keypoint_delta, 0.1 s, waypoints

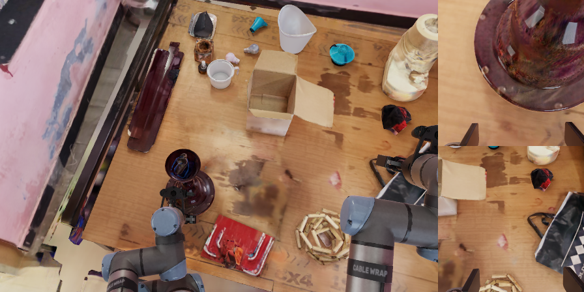R 463 890 372, 12 88 45, 97 0 -25, 87. L -143 1292 342, 0 96 28, 100 1 -5, 87. Camera 1363, 0 90 43, 100 0 0

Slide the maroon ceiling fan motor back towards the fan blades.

R501500499495500501504499498 L532506491506496511497499509
